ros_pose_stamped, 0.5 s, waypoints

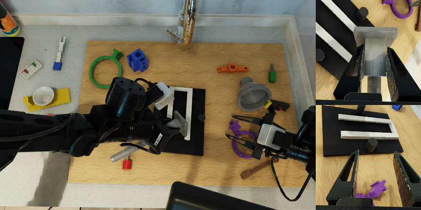R 407 -75 108, 18 92 -33, 95 -8 30, 41. L 361 73 128, 40 -66 -64, -60 -71 36, 24. Camera 194 62 706, 34 10 -93, 27 -96 0
right_pose: {position: {x: 0.4074, y: -0.0755, z: 0.1078}, orientation: {x: -0.540, y: -0.613, z: -0.498, w: 0.290}}
right_gripper: {position: 0.0413}
left_pose: {position: {x: 0.3612, y: 0.0731, z: 0.1284}, orientation: {x: 0.872, y: -0.243, z: 0.309, w: 0.291}}
left_gripper: {position: 0.0239}

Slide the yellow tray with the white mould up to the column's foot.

right_pose: {position: {x: 0.4241, y: -0.0368, z: 0.0659}, orientation: {x: -0.668, y: -0.555, z: -0.379, w: 0.321}}
right_gripper: {position: 0.0432}
left_pose: {position: {x: 0.3452, y: 0.0619, z: 0.1222}, orientation: {x: 0.801, y: -0.509, z: 0.297, w: 0.103}}
left_gripper: {position: 0.0091}
